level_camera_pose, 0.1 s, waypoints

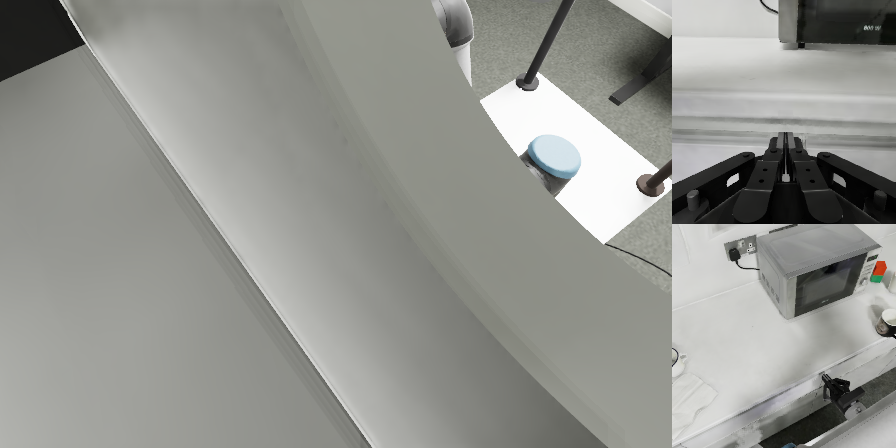R -2 1079 608, -75 24 -61, -63 -1 77, 1. Camera 1037, 0 89 46, 100 0 0
R500770402425524439437499577001

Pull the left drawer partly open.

R497771400423524441439499579000
